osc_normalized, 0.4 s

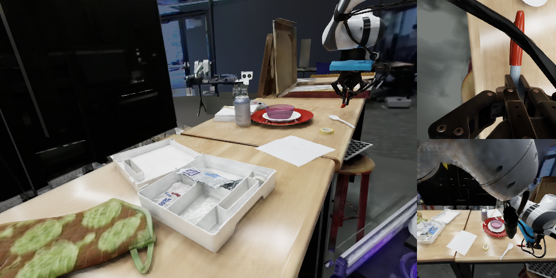R 448 -393 50, 3 0 -100, 95 30 3, 10. Camera -55 579 286, 82 -46 -35, -52 -85 -10

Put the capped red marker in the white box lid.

[-0.002, -0.002, -0.007, -0.002, -0.003, -0.004, 1.00]
